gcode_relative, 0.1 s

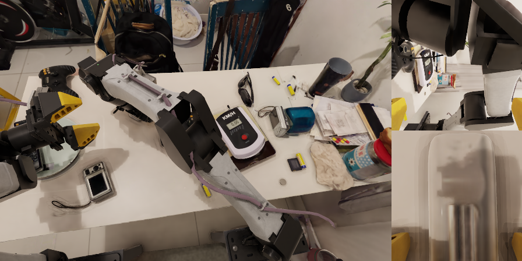R 448 68 17, 34 -28 -90, -63 -78 0, 88. L 314 168 188, 35 -94 0, 2 0 100, 93. Camera 56 -7 578, 44 -14 -88, -15 -98 8

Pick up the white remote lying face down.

T1 G91 G1 X-0.4 Y-0.4 Z0.4 A-0.1 B0.2 C0.2 S82.3
T2 G91 G1 X0.0 Y0.0 Z0.0 A0.0 B0.0 C0.0 S94.0
